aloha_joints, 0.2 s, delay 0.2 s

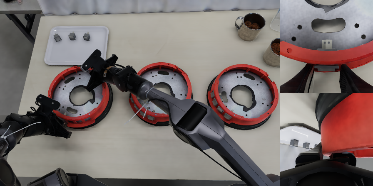R joints 51 153 -129 16 17 -18, 413 258 65, 42 67 -60, -84 54 1, 12. L joints 30 80 -21 -36 28 85, 207 347 58, 33 -12 -93, -39 -92 -2, 33. Camera 0 1 853, 38 8 -92, 6 -100 -7
[0.527, 1.392, -0.370, -0.637, 0.494, 1.492, 0.33, 0.895, 2.669, -2.244, 0.272, 0.296, -0.320, 0.12]

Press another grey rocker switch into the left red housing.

[0.564, 1.378, -0.362, -0.637, 0.511, 1.522, 0.29, 0.899, 2.694, -2.241, 0.258, 0.288, -0.311, 0.00]
